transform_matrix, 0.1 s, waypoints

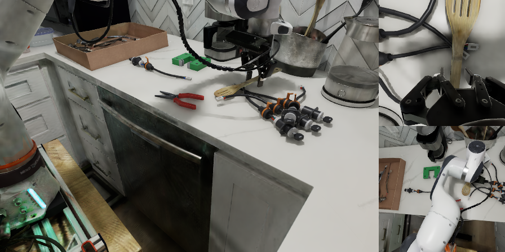R 732 -168 21, -1 0 -100, 15 99 0, 46. Camera 37 -607 392, 54 61 -58, 75 -67 -2
matrix: -0.989 0.145 -0.006 0.732 0.145 0.989 0.004 -0.168 0.006 0.003 -1.000 0.021; gripper: 0.046

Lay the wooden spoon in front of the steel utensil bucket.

matrix: -0.990 0.144 -0.002 0.732 0.144 0.990 0.005 -0.168 0.003 0.005 -1.000 0.020; gripper: 0.006
